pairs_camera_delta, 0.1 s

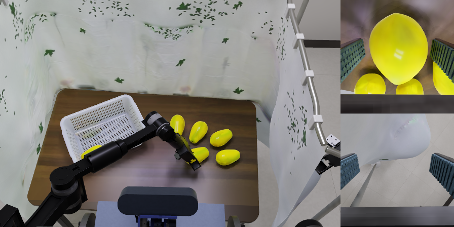R 485 136 1096, 3 26 97, 79 -60 14, 84. L 102 193 1536, 33 36 87, -44 -76 48, 82. Camera 1434, 0 -53 -85

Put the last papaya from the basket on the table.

R: position x=+0 y=+0 z=+0 rotation rx=+0.0 ry=+0.0 rz=-0.1 | L: position x=-2 y=-5 z=-11 rotation rx=-0.1 ry=+0.0 rz=+0.0 grip=+3
